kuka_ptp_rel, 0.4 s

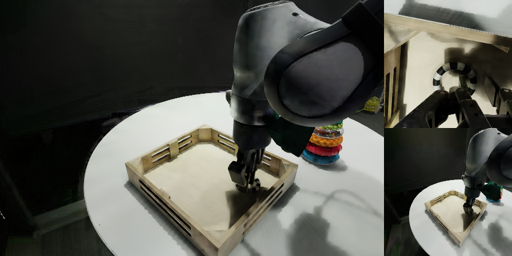R joints 30 25 -3 -116 0 140 5, 537 275 29, 0 0 -100, -38 93 0, 29. Camera 281 549 376, 77 -42 -49, -50 -86 -4

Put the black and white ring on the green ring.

GRIP(29.3)
